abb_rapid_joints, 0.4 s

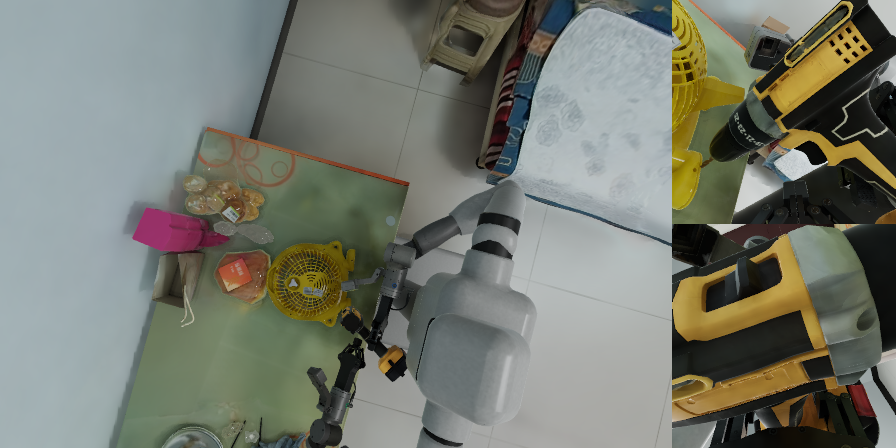R joints -22 29 -35 -119 120 47 -10, 150 110 226, 3 100 0, -32 1 -95, 46. L joints 20 74 22 -111 -68 18 -59, 188 121 171, -9 -97 -24, -67 -12 74, 0. Camera 315 -116 1396, 2 -6 -100, -96 -27 0
T_ROB_R: MoveAbsJ [-21.7,29.0,-34.7,-119.2,119.6,46.5,-10.1], vmax, fine, tool0;
T_ROB_R: g_MoveTo 45.9;
T_ROB_L: MoveAbsJ [20.2,74.2,22.1,-111.0,-68.1,18.2,-59.4], vmax, fine, tool0;
T_ROB_L: g_MoveTo 0.0;

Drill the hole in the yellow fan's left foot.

T_ROB_R: MoveAbsJ [-21.5,28.9,-34.4,-119.4,120.0,46.8,-9.5], vmax, fine, tool0;
T_ROB_R: g_MoveTo 0.6;
T_ROB_L: MoveAbsJ [20.2,74.2,22.4,-110.8,-67.4,18.6,-59.1], vmax, fine, tool0;
